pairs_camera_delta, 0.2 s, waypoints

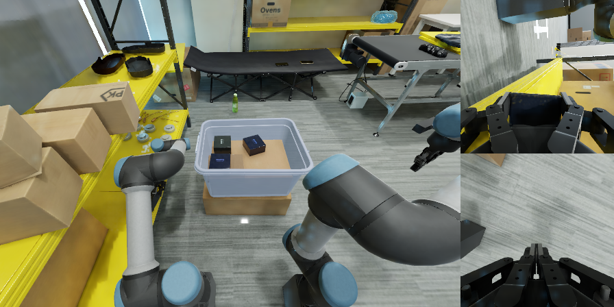R 684 47 684, 2 69 72, 91 -31 27, 1. L -427 232 1096, 1 90 -45, -10 -44 -89, 58. Camera 1240, -2 -69 -72

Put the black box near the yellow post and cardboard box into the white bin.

R: position x=+0 y=+0 z=+0 grip=-1 | L: position x=+0 y=-7 z=+0 rotation rx=+0.1 ry=+0.0 rz=+0.0 grip=-40
